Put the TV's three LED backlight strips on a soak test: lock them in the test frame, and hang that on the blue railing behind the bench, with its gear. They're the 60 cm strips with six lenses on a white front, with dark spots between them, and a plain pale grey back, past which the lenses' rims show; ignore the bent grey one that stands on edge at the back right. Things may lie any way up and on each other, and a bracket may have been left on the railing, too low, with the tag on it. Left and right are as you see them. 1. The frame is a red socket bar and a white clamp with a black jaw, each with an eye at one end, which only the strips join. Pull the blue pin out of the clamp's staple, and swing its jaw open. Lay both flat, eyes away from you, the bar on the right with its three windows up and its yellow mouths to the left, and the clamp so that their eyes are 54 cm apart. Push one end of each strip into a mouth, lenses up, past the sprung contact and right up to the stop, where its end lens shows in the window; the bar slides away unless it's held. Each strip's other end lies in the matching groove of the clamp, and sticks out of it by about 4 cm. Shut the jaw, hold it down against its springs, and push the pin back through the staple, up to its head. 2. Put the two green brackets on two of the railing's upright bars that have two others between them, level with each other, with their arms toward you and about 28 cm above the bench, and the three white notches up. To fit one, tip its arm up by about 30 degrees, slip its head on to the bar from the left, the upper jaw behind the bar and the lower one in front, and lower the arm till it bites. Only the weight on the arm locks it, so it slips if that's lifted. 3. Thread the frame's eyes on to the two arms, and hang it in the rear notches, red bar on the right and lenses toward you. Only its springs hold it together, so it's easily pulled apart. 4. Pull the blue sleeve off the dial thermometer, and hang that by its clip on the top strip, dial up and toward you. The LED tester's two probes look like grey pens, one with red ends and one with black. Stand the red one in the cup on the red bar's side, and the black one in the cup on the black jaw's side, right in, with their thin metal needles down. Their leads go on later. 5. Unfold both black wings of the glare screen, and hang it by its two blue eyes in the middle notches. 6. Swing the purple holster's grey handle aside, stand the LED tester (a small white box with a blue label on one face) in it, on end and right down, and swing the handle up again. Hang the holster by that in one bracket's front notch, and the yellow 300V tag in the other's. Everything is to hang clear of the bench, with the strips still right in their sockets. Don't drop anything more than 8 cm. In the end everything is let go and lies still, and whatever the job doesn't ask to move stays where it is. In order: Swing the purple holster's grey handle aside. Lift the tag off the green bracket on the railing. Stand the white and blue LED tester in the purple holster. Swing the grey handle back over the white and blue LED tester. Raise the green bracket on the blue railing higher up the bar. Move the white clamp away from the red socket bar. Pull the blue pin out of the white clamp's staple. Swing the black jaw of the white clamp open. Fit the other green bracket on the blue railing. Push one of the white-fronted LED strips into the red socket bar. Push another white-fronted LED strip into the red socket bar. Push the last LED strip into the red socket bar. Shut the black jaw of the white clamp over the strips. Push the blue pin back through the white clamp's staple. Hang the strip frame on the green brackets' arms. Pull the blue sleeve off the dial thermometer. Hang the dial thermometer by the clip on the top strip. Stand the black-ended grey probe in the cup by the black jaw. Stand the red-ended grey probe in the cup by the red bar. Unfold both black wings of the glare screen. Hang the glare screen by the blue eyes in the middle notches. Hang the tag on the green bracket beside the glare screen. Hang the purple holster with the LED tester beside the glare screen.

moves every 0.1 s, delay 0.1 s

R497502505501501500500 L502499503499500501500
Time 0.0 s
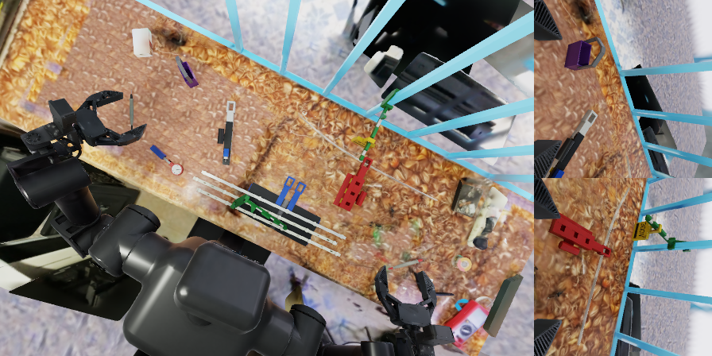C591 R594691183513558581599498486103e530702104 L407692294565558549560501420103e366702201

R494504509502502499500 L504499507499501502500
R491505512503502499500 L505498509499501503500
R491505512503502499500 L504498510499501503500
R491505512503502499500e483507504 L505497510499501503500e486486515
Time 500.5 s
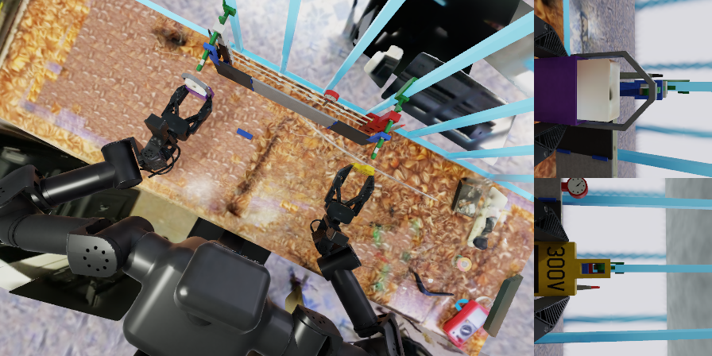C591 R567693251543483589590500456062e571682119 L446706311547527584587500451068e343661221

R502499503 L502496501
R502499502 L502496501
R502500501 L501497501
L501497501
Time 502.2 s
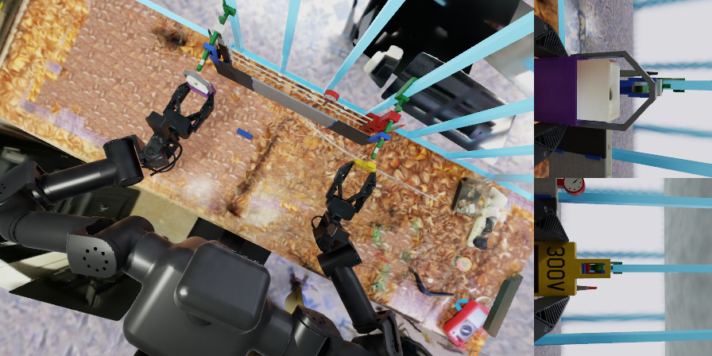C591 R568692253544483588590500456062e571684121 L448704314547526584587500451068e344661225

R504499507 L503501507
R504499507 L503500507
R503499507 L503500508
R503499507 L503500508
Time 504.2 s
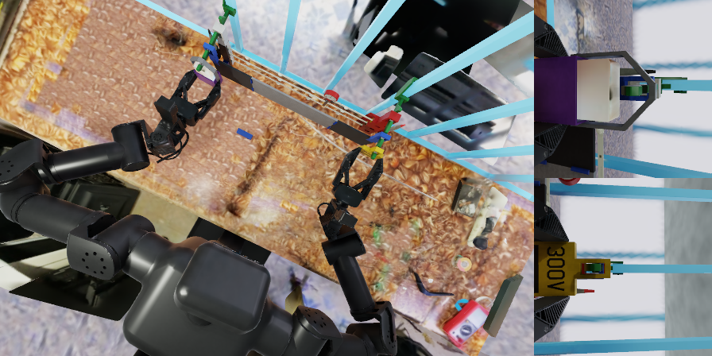C591 R573692263544482588590500456062e569689126 L453705323548526584587500451068e348660238

R500502501 L500502502
R500502501 L499503501
R500502501 L499503501
R500502500 L499504501e502496505
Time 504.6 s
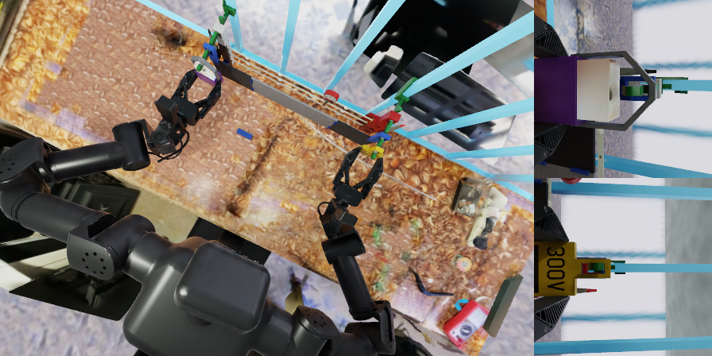C591 R573693263544483588590500455062e569690126 L453706323548526584587500451068e349659239

R499502500 L499503501
R499502500 L499505500
R499503500 L499504500
R499503499 L499504500
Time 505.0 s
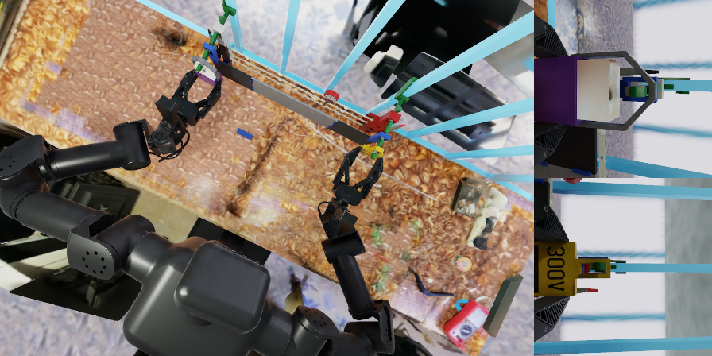C591 R574694263544482588590500455062e569691127 L453707323548526584587500451068e349658240

R499503499 L499503500
R499502499 L499503500
R499502500 L499502501
R498502500 L499502501
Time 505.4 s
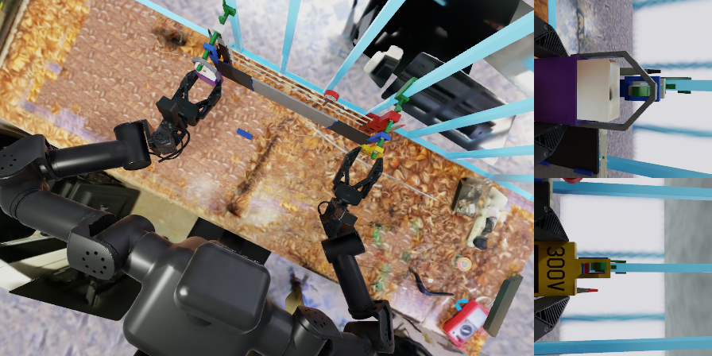C591 R574694263544482588590500456062e568691127 L453707323548526584587500451068e349658241

R499502499
R499502499
R499502499
R499502499
R499502499
R499502499
R499502500
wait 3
R500501500501500500522 L500500500500500500521
R500501500501500500522 L500500500500500500521
R500500500500500500519 L500500500500500500518
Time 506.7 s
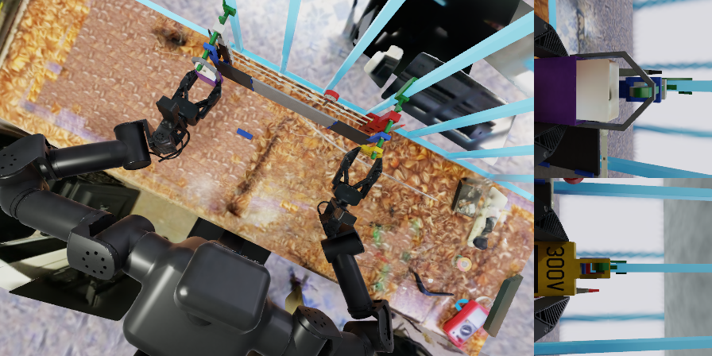C591 R574695263544482588589500455074e568691127 L453707323548526584587500451080e349658241

R499499500500499500509 L500501499500500501508
hold
hold
hold
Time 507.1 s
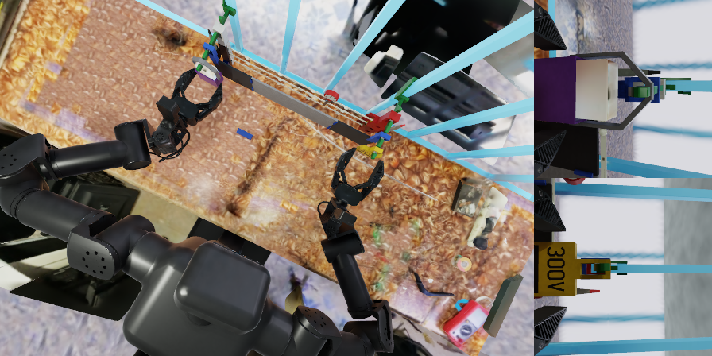C591 R573694263543482588590500456082e568691126 L453707323547526584587500451087e349659240

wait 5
R497499494 L497500495
R495499489 L494500490
R493500487 L492501487
R493501487 L492501487
R493501486 L492501486
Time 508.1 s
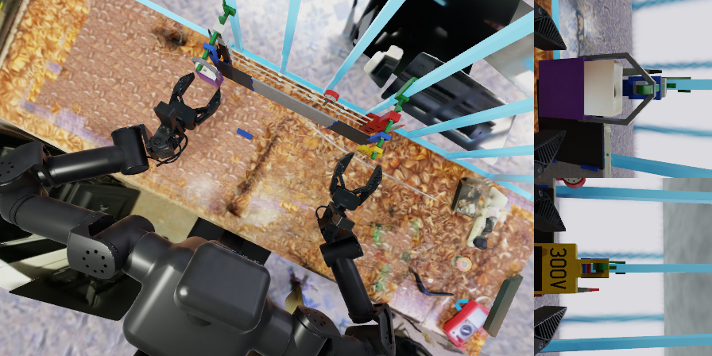C591 R571694259543481588590500456082e569689124 L451707319547526584587501451087e347660235

R494502489 L493501489
R493502489 L493502489
R493501487 L493501488
R492502487 L493501487
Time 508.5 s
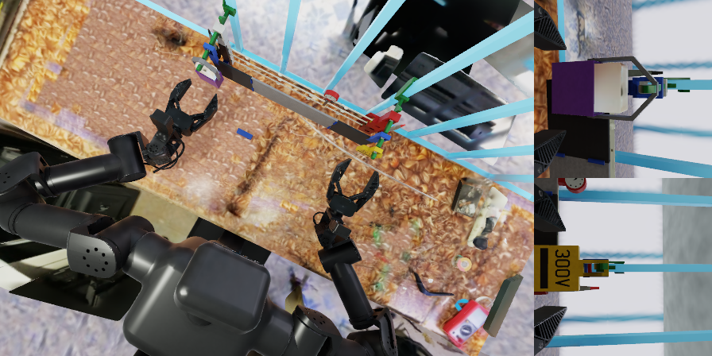C591 R569694255543481588590500456082e569687121 L449707315547526584587501451087e345660229

R493502488e497497491 L493501488
R493502489 L494501489e497495490
R495501490 L494502490e497494492
R496501492 L495502491
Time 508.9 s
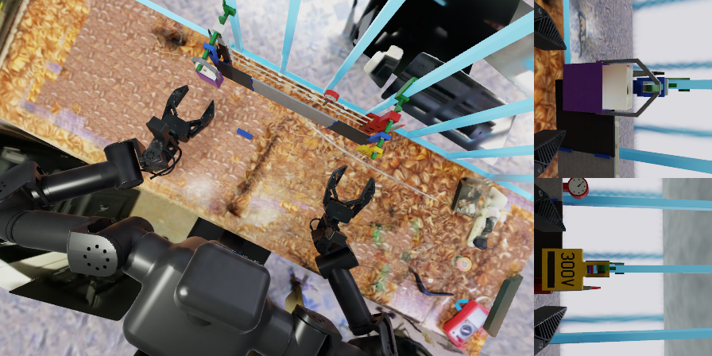C591 R566694249543482588590500456082e569685118 L446707310547526584587501451087e344659223

R497500493 L495501492
R497500493 L496500493
R496500493 L497500494
R496501494 L497500494
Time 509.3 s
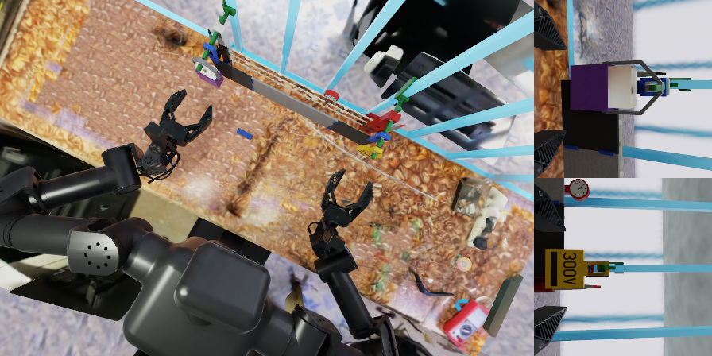C591 R565694247543482588590500456082e569683116 L445707307547526584587501451087e343658220

R497501494 L497500494
R497501495 L497500495
R497501495 L498500496
R497501496 L498500496
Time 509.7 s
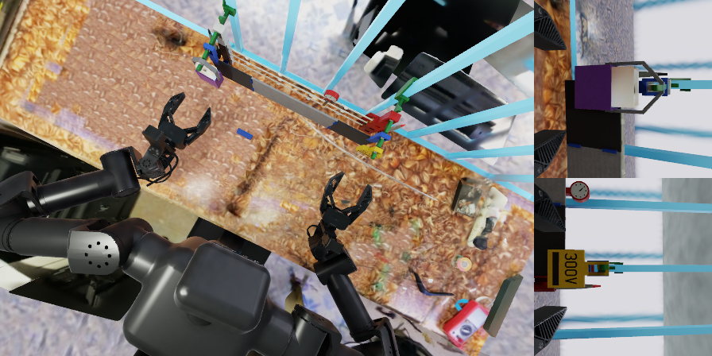C591 R564694245543482588590500456082e569682115 L444707305547526584587501451087e342657218

R497501496 L498500496
R497500496 L498500496
R498501497 L499500496
R498501497 L499500497
